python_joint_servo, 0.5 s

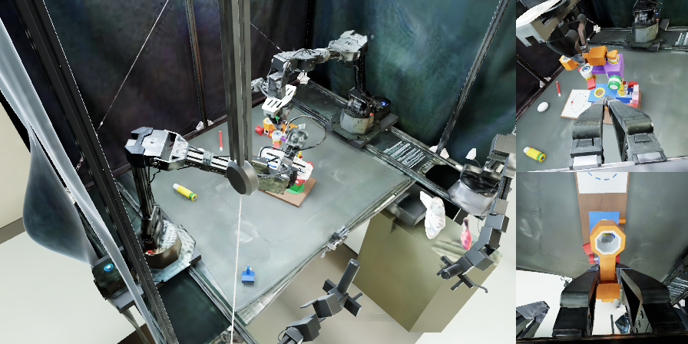R joints -2 18 -30 1 101 71, 1 -24 267, -1 0 -100, 31 -95 0, 20. L joints -43 3 16 73 77 -91, -109 58 270, 61 -71 -35, -79 -55 -26, 0. Camera -682 661 1017, 54 -46 -71, -66 -75 0
right.servo_j([-0.030, 0.322, -0.519, 0.010, 1.758, 1.244])
right.gripper.move(0.020)
left.servo_j([-0.750, 0.061, 0.279, 1.268, 1.349, -1.591])
left.gripper.move(0.000)

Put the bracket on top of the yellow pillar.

right.servo_j([-0.008, 0.299, -0.489, 0.010, 1.750, 1.269])
right.gripper.move(0.000)
